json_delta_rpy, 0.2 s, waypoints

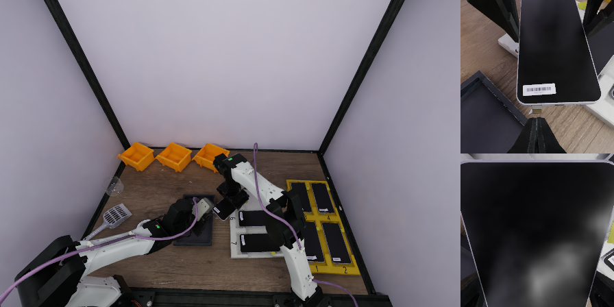R 347 -57 103, -1 -1 -100, -70 -71 1, 76. L 282 36 112, 57 -59 -58, -72 -70 0, 0. Camera -83 -48 859, 69 0 -73, 2 -100 1

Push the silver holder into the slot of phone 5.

{"right": {"position": {"x": -0.1, "y": 0.0, "z": 0.0}, "rotation": {"roll": -0.1, "pitch": 0.1, "yaw": 0.0}, "grip": 0.40}, "left": {"position": {"x": -0.2, "y": -0.6, "z": -10.0}, "rotation": {"roll": 0.1, "pitch": 0.1, "yaw": 0.1}}}
